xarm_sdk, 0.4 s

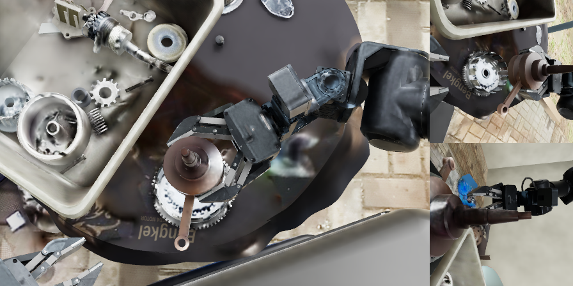R 265 25 137, -20 98 -5, 98 20 -4, 75. L 201 184 132, 26 -72 -64, -94 -34 0, 32. Camera 157 22 797, 20 -7 -98, -31 -95 0
right.set_servo_cartesian([265.1, 25.3, 137.2, -139.0, -86.6, 60.7])
right.set_gripper_position(594)
left.set_servo_cartesian([200.5, 184.4, 132.3, 179.9, -50.1, -69.9])
left.set_gripper_position(252)

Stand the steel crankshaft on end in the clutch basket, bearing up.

right.set_servo_cartesian([259.3, 31.6, 141.3, -76.9, -86.7, -3.0])
right.set_gripper_position(267)
left.set_servo_cartesian([200.5, 184.4, 132.3, 180.0, -50.2, -70.0])
left.set_gripper_position(255)
